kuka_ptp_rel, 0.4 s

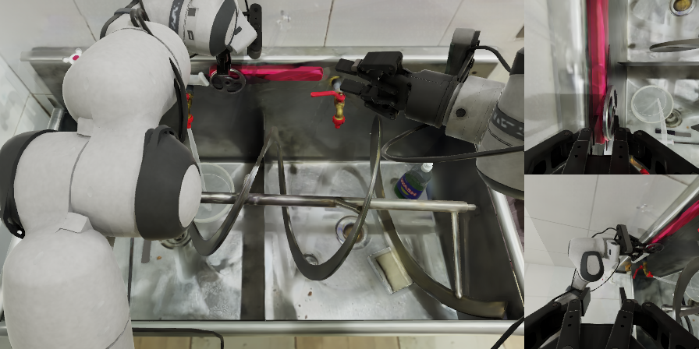R joints -22 -27 3 -146 85 110 -37, 505 -143 782, 56 79 -26, 0 -31 -95, 45. L joints -5 38 -5 -80 7 129 76, 769 87 527, 20 0 -98, -98 1 -20, 24. Camera 73 3 1250, 47 -1 -88, -1 -100 0

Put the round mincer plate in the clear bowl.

R: GRIP(45.0)
L: PTP_REL {A1 0.05, A2 0.00, A3 -0.01, A4 -0.23, A5 0.01, A6 0.14, A7 0.01}
L: GRIP(25.1)
